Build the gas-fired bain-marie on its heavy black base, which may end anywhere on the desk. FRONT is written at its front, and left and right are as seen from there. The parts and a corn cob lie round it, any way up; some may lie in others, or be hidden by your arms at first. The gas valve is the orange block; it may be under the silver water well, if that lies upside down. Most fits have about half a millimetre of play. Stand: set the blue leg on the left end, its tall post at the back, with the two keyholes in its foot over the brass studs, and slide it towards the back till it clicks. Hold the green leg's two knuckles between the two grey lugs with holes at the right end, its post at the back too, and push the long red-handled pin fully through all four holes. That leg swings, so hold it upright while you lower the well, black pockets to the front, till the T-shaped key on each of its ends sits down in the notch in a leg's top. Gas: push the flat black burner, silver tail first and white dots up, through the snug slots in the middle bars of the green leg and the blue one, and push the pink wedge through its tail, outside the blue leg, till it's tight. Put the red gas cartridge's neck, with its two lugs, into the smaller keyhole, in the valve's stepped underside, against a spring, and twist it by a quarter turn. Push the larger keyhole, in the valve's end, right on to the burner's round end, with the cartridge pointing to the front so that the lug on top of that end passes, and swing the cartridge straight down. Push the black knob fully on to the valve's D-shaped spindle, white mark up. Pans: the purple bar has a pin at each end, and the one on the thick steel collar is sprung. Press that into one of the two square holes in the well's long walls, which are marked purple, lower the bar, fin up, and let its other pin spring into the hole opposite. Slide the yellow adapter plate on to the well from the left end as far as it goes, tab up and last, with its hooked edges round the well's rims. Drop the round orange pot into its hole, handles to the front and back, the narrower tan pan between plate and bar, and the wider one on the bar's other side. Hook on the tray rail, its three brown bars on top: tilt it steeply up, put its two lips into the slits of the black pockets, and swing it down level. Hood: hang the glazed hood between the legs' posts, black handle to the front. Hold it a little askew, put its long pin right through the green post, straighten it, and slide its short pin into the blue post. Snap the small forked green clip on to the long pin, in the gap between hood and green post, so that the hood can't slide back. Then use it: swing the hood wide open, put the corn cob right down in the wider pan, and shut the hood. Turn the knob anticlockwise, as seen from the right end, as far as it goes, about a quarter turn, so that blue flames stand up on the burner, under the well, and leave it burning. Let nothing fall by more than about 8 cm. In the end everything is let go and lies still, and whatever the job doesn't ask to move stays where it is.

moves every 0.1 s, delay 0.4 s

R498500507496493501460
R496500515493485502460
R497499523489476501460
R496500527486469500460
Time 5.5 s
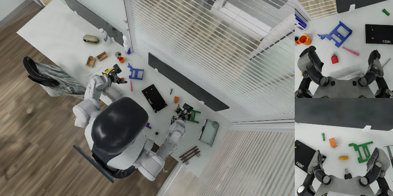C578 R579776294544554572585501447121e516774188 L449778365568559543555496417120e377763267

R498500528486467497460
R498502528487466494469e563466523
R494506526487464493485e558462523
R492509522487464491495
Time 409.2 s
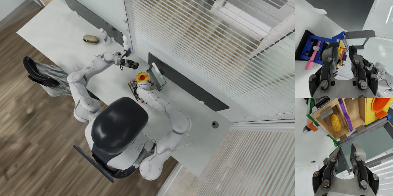C578 R507767338517592536497464593025e546689257 L480776387595530491530405499024e374731334

R503471515504521528500
R503469514503522534500
R508469514502524536500
R510471512501523536500
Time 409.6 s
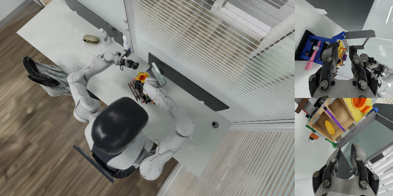C578 R508760342502592539523462589025e552691253 L480776387595530491530405499024e374731334

R516476512500522536500e518529481
R523479513499522536500e515532482
R526488512498519532500
R528493513498516528500
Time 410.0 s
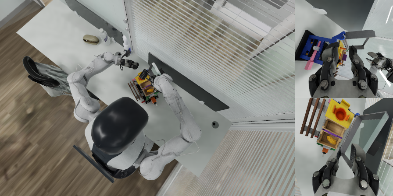C578 R510747347470584545565483574025e559696246 L480776387595530491530405499024e374731334

R523498511499512521500
R519501508500509514500
R519503508500509517500
R525506510500512523500
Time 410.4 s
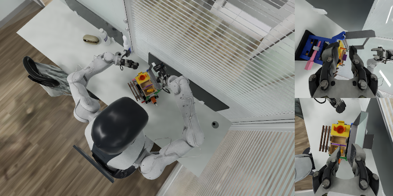C578 R519740351448567553582520554025e564706240 L480776387595530491530405499024e374731334

R530514509500516531500
R529518507500518537500
R524522503500519537500e496550479
R517522499500518536500e493550476
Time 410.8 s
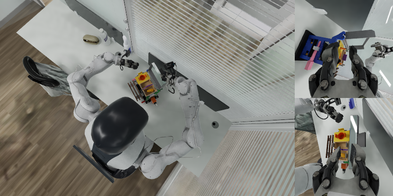C578 R528741355440553561580542542025e565715237 L480776387595530491530405499024e374731334

R510519497499515531500
R507519497498512524500
R505513498499509517500
R504511499499507512500
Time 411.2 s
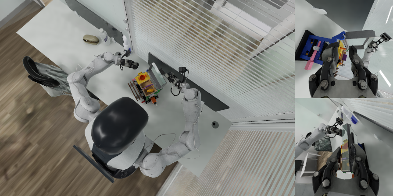C578 R537747356438519576556579526025e564729230 L480776387595530491530405499024e374731334

R503505500500504506500
R502502500
R503500501
R503500501
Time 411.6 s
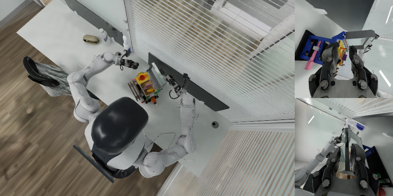C578 R539753355446505584536592518025e562739225 L480776387595530491530405499024e374731334

R503500501
R503500501
R502500501
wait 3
R497500507
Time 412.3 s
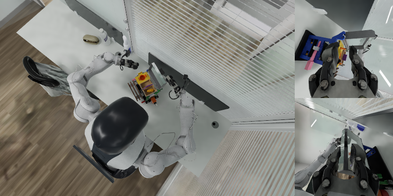C578 R539754355446504584535592518025e562740224 L480776387595530491530405499024e374731334

R493500513500499501500
R491499514
R492499511
R494500506
R495501505
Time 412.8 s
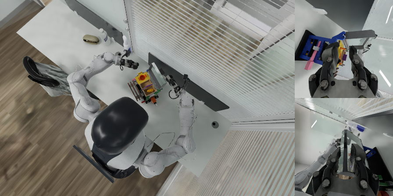C578 R539754358447503585534592518025e561740226 L480776387595530491530405499024e374731334

R495501505
R494500506
R495500506
R496501506
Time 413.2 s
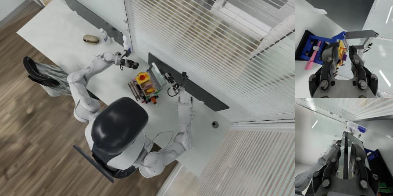C578 R537754361447503584533593518025e559740230 L480776387595530491530405499024e374731334

R496501505
R497500503500499500475
R499499502500499500475
R500499500500499500488
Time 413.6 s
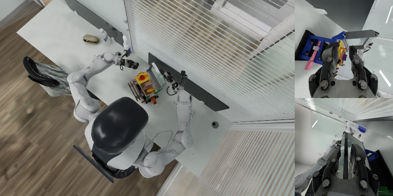C578 R535754363446503584533593518025e558740232 L480776387595530491530405499024e374731334

R499500500500499499494
R498500500499499499493
R498500500499500500493
hold
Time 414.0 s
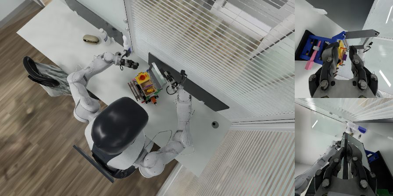C578 R534754364446503584533593518007e557740233 L480776387595530491530405499024e374731334

hold
hold
hold
R492495496504499493493
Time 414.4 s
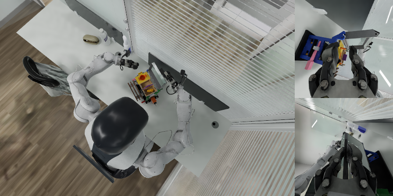C578 R534754364446503584533593518007e558740233 L480776387595530491530405499024e374731334

R485490492507499487493
R479488489508499485494
R478489488508499484494
R477491487509499484494
R477493487509499484494
R477495487508499485494
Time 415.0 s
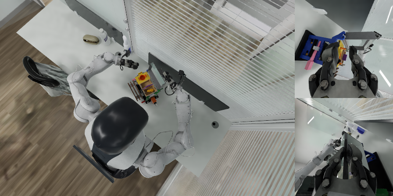C578 R530751362447505585547585524007e560739230 L480776387595530491530405499024e374731334

R477496487508499485494
R476498487508499484494e501504490
R476500487508499484494e500505491
R477502487508500485494
